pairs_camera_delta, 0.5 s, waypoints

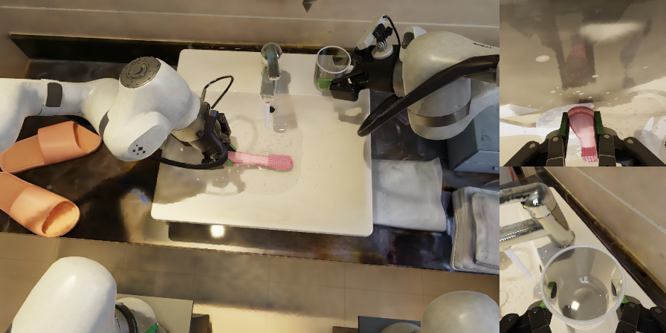R 179 -214 859, -72 -20 67, 53 -78 33, 69. L -50 -26 904, 38 38 85, 18 -93 33, 32. Camera 918, -4 -34 -94

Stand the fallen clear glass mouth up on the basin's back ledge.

R: position x=+10 y=-15 z=+5 rotation rx=+3.3 ry=+2.1 rz=+0.2 grip=-40 | L: position x=+0 y=+3 z=+1 rotation rx=+0.0 ry=-0.2 rz=+0.8 grip=-32
